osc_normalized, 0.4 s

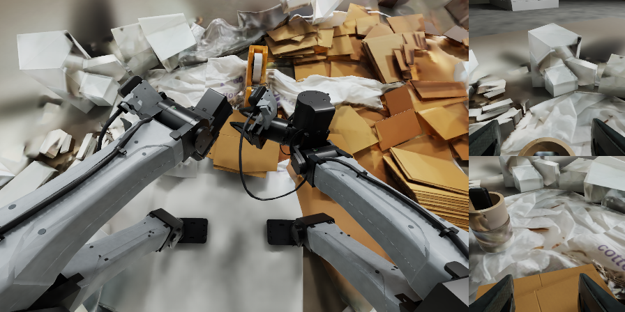R 294 0 174, 46 84 -28, 87 -48 -1, 45. L 265 231 246, 50 86 -13, 86 -50 0, 63. Camera 54 6 561, 32 1 -95, 2 -100 -1

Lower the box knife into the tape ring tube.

[0.000, 0.000, 0.000, 0.000, 0.000, 0.000, 0.08, 0.002, -0.003, 0.000, -0.004, -0.004, 0.000, -0.30]
